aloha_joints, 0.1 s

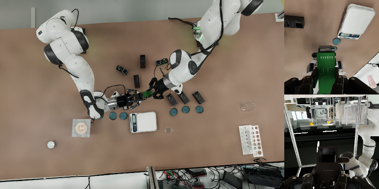R joints 35 37 -12 -116 118 78 30, 459 -24 267, -14 95 29, -99 -15 1, 41. L joints -77 4 28 -124 -45 160 -113, 449 20 317, 24 -60 -77, 96 25 11, 35. Camera 584 -39 1525, -11 1 -99, 7 100 0
[-1.341, 0.073, 0.482, -2.173, -0.784, 2.790, -1.976, 0.39, 0.606, 0.647, -0.206, -2.027, 2.055, 1.353, 0.525, 0.47]

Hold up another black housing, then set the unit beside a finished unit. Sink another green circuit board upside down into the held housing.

[-1.340, 0.080, 0.482, -2.163, -0.786, 2.788, -1.975, 0.00, 0.606, 0.647, -0.206, -2.027, 2.055, 1.353, 0.525, 0.01]
